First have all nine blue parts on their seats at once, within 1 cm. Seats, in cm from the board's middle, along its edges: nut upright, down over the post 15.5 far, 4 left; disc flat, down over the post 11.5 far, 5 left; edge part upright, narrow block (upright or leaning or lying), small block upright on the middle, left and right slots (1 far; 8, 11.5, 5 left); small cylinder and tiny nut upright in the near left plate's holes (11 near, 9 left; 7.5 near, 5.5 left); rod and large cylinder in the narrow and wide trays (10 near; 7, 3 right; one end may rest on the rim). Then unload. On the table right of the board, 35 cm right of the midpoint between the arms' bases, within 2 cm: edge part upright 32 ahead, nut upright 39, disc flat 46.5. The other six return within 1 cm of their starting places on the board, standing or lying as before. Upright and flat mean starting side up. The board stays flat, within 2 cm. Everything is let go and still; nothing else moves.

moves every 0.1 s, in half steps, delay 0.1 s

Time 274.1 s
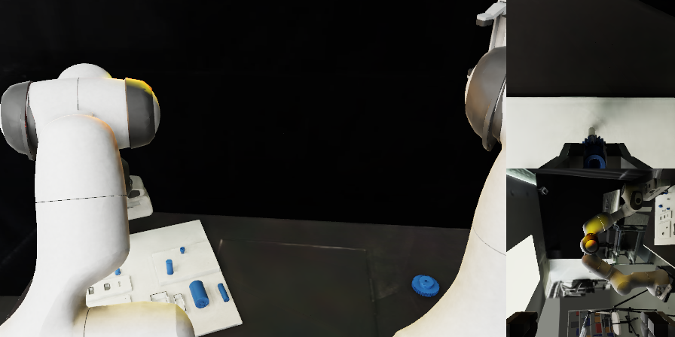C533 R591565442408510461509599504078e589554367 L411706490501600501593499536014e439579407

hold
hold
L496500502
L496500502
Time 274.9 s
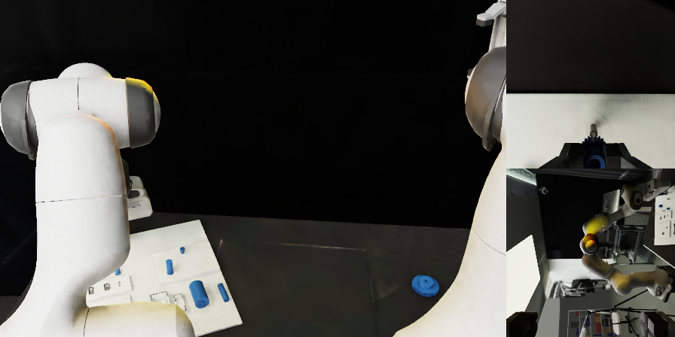C533 R591565442408510461509599504078e589554367 L410706490501600500593499536014e439578407

L500502504
L500504502
L500504502
L498504502
L526492494
L551478488500500500490
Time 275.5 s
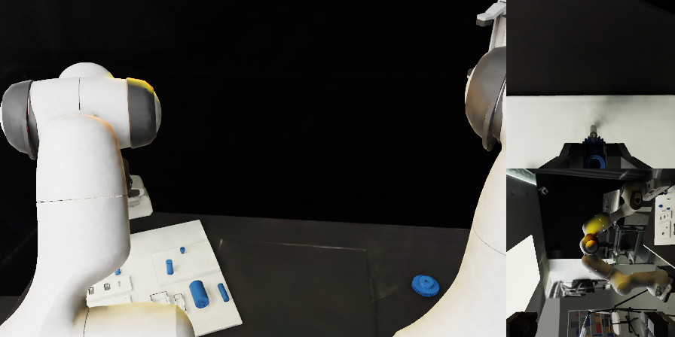C533 R591565442408510461509599504078e589554367 L410706490500600500594500535014e440578407

L604466474500504500490
L649454458502508500490
L686450445502510500490
L704450440502512500490
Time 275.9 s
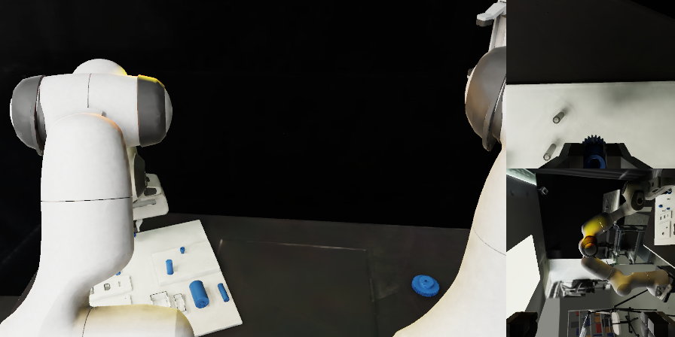C533 R591565442408510461509599504078e589554367 L424704490500600499595501533014e445575405

L708456444504512498490
L705464450504512498490
L700474462506512498490
L696480473506514500490
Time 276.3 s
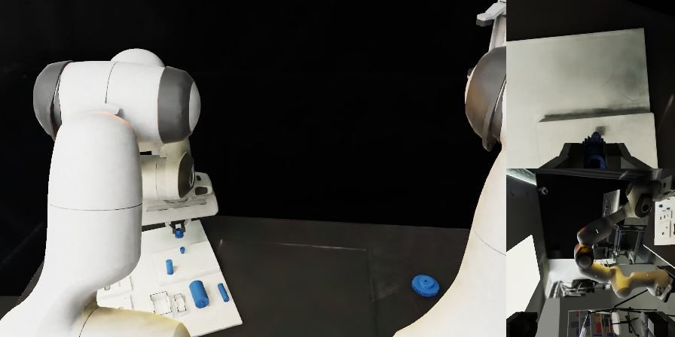C533 R591565442408510461509599504078e589554367 L457698484500600498597501526014e457569399

L695484485506514500490
L696488493504514498490
L697490503504512498490
L697496509502512498490
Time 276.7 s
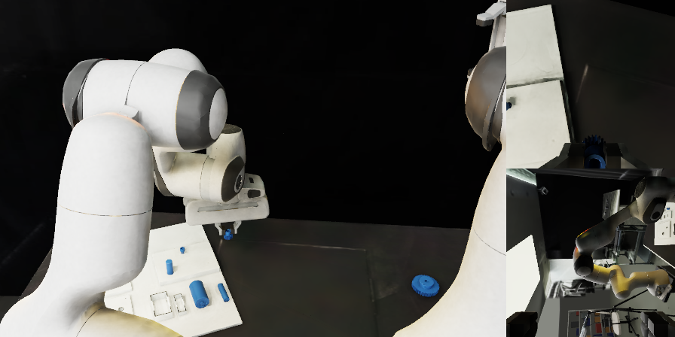C533 R591565442408510461509599504078e589554367 L488696481500600500598501518014e467569396

L697506511500512500490
L699514511500512500490
L703520502500512500490
L704522492498512498490
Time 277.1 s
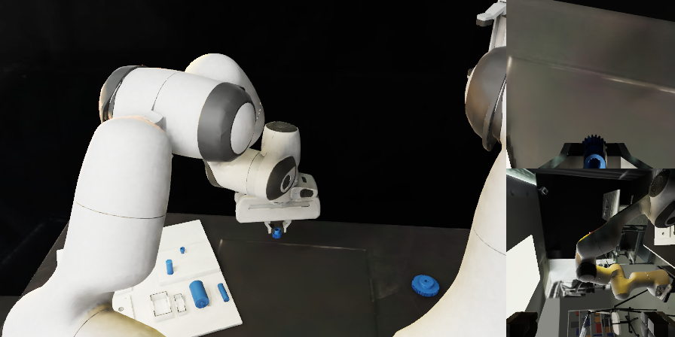C533 R591565442408510461509599504078e589554367 L518694481499600500599501511014e477572396

L704524472498512498490
L703524456498512498490
L703526432500510498490
L704528414500510498490
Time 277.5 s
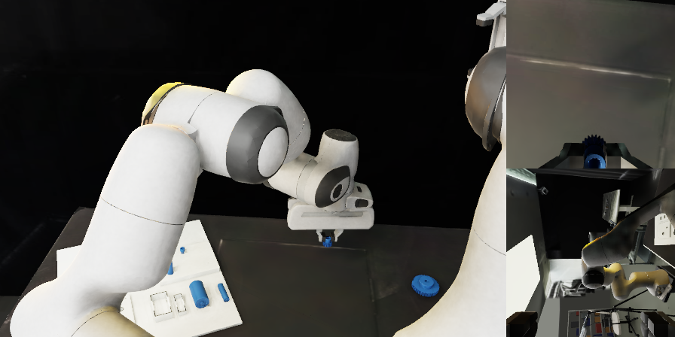C533 R591565442408510461509599504078e589554367 L549697474499600500600501504014e489580397

L702532390500508498490
L701536374500508498490
L689540375498506498490
L675544382
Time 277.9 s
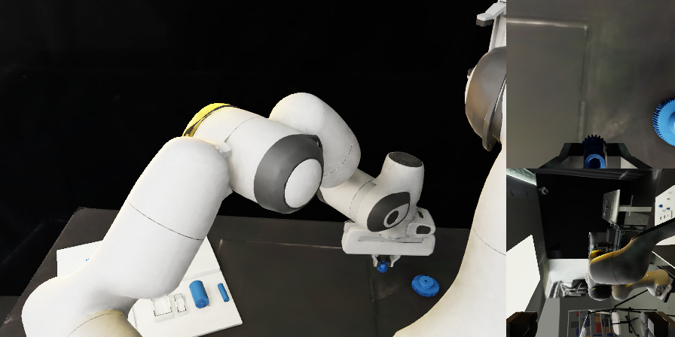C533 R591565442408510461509599504078e589554367 L580701456499600501600501499014e502587392

L640546417
L608546447
L565540481
L532534503
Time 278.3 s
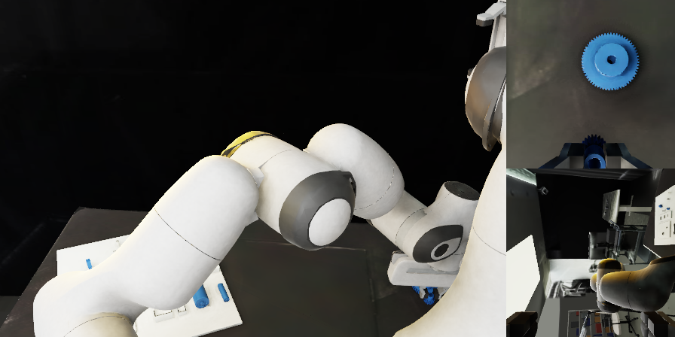C533 R591565442408510461509599504078e589554367 L600707440498600500600502497014e512596387

L513528513
L507524511
L507522510
L507520508
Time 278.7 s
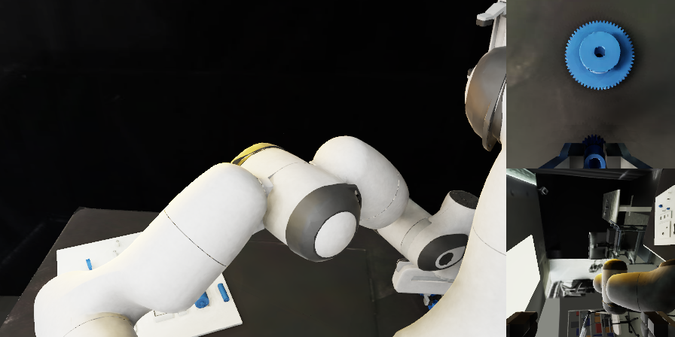C533 R591565442408510461509599504078e589554367 L602711440498600500600502498014e515600388

L507518508
L507516508
L509514507
L509512507
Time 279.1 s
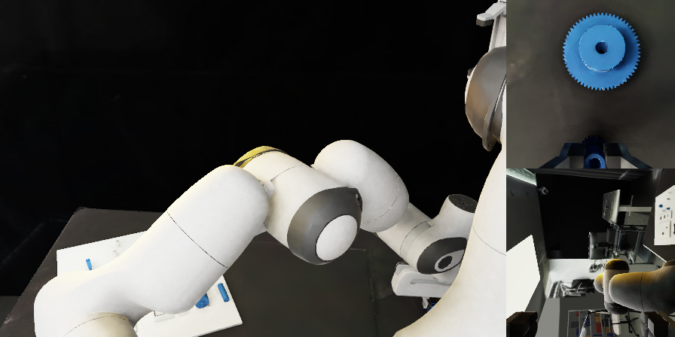C533 R591565442408510461509599504078e589554367 L602714440498600500600502498014e515602388

L509512507
L509510507
L509510507
L509510507
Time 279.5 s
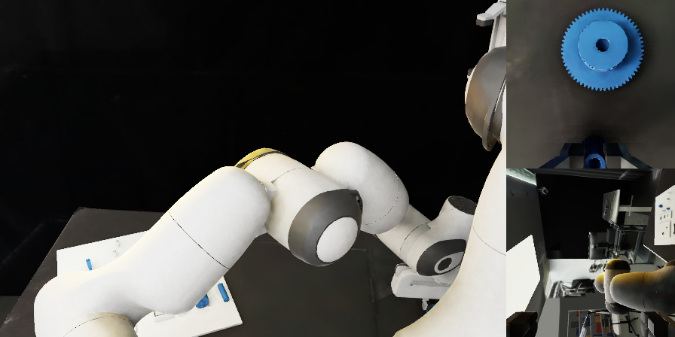C533 R591565442408510461509599504078e589554367 L602715440497600500600503498014e515603389

L509508507
L509508507
L509508507
L509508507
L507508508
L504508504
L504508502
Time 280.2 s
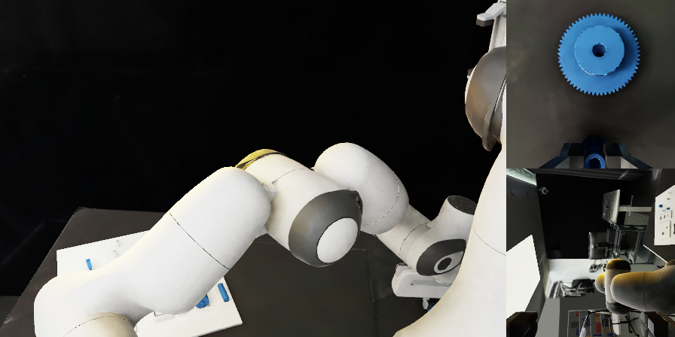C533 R591565442408510461509599504078e589554367 L603715441499600500600501498014e515603389

L502508500
L502508498
L500508498
L500508496
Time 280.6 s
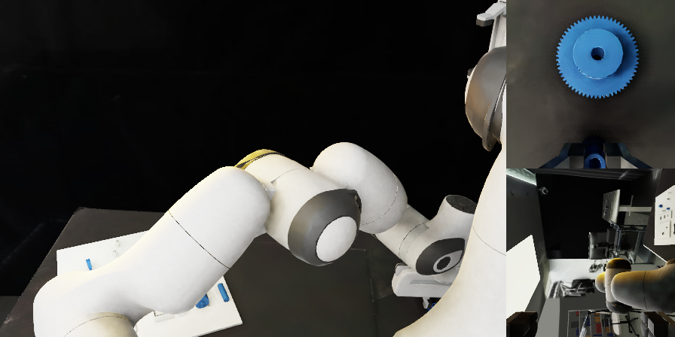C533 R591565442408510461509599504078e589554367 L603715441500600500600500498014e515604389

L500508496
L500508496
L500508496
L500508496
L500508496
L500508496500502500534
L500508496500502500534
L500506496500500500528
L502496498500500500506
